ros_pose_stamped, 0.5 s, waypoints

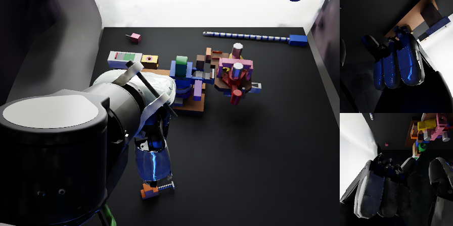R 537 -143 201, -55 62 -56, -83 -50 27, 21, tips 40 95 67, 43 48 71, 23 74 4, 38 72 -10, 49 71 -26. L 308 64 104, -21 -54 -82, 98 -6 -21, 25, tips 34 -98 74, 34 -46 75, 17 -76 7, 31 -76 -4, 42 -80 -24. Camera 138 46 463, 56 0 -83, -4 -100 -3
right_pose: {position: {x: 0.5369, y: -0.1433, z: 0.2007}, orientation: {x: -0.736, y: 0.488, z: 0.453, w: 0.119}}
right_gripper: {position: 0.0214}
right_thumb: {thumb_x: 0.0399, thumb_y: 0.0955, thumb_z: 0.0668}
right_index: {index_x: 0.0429, index_y: 0.0484, index_z: 0.0715}
right_middle: {middle_x: 0.0230, middle_y: 0.0743, middle_z: 0.0045}
right_ring: {ring_x: 0.0380, ring_y: 0.0718, ring_z: -0.0095}
right_little: {little_x: 0.0494, little_y: 0.0705, little_z: -0.0260}
left_pose: {position: {x: 0.3081, y: 0.0638, z: 0.1043}, orientation: {x: 0.673, y: 0.675, z: -0.278, w: 0.120}}
left_gripper: {position: 0.0255}
left_thumb: {thumb_x: 0.0339, thumb_y: -0.0983, thumb_z: 0.0740}
left_index: {index_x: 0.0344, index_y: -0.0457, index_z: 0.0754}
left_middle: {middle_x: 0.0171, middle_y: -0.0764, middle_z: 0.0074}
left_ring: {ring_x: 0.0310, ring_y: -0.0756, ring_z: -0.0038}
left_little: {little_x: 0.0423, little_y: -0.0795, little_z: -0.0242}

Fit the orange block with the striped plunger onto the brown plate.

right_pose: {position: {x: 0.5368, y: -0.1441, z: 0.2007}, orientation: {x: -0.736, y: 0.487, z: 0.453, w: 0.125}}
right_gripper: {position: 0.0258}
right_index: {index_x: 0.0429, index_y: 0.0496, index_z: 0.0711}
left_pose: {position: {x: 0.3122, y: 0.1177, z: 0.0985}, orientation: {x: 0.619, y: 0.715, z: -0.270, w: 0.182}}
left_gripper: {position: 0.0321}
left_thumb: {thumb_x: 0.0340, thumb_y: -0.0978, thumb_z: 0.0739}
left_index: {index_x: 0.0344, index_y: -0.0462, index_z: 0.0753}
left_middle: {middle_x: 0.0172, middle_y: -0.0764, middle_z: 0.0074}
